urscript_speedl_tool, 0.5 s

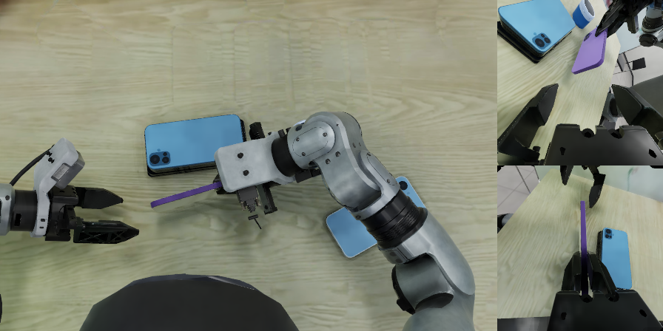R -35 611 137, -74 65 -17, -30 -8 95, 8. L -166 612 96, 85 53 3, 44 -68 -59, 81. Camera 705, 0 97 26, 100 0 0

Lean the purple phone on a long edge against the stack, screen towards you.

speedl(in_tool([-0.004, 0.057, 0.034, 0.06, -0.02, 0.45]), a=5) # right
rq_move(255) # right
speedl(in_tool([0.001, 0.001, 0.000, -0.01, 0.01, 0.00]), a=5) # left
rq_move(0) # left
